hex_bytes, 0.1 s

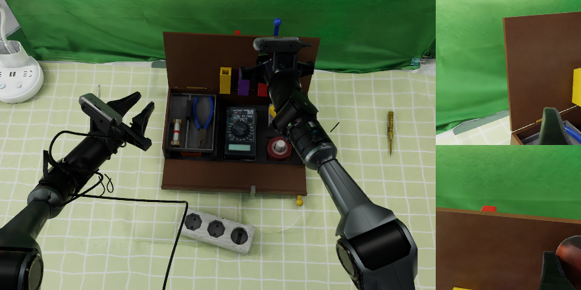R 108 809 585, -12 42 90, 99 3 12, 25. L -150 824 473, 58 14 80, 81 -1 -59, 36. Camera 1027, 0 91 42, 100 0 0

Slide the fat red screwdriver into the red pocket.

7CE7FA80A800800800DD5800800800800800800A2B
